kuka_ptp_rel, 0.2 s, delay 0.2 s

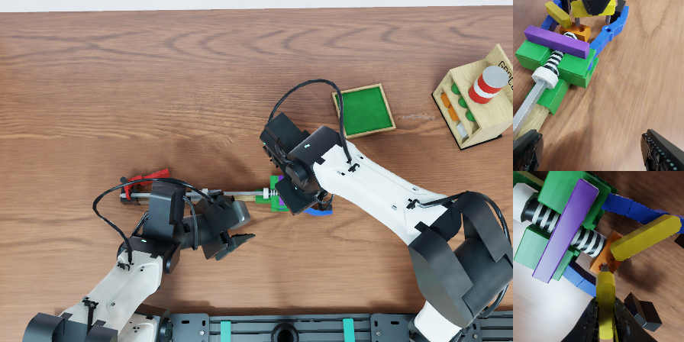R joints 42 105 73 -56 -1 7, 258 -31 76, 3 2 -100, 55 -84 -1, 9. L joints -13 71 15 4 44 40, 211 89 68, 29 -76 -58, -93 -37 2, 60. Camera 22 31 905, 33 3 -94, 0 -100 -4

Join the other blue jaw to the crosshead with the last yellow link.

R: PTP_REL {A1 -0.19, A2 1.12, A3 0.17, A4 -0.15, A5 -0.21, A6 -0.55}
R: GRIP(5.7)
L: GRIP(60.9)
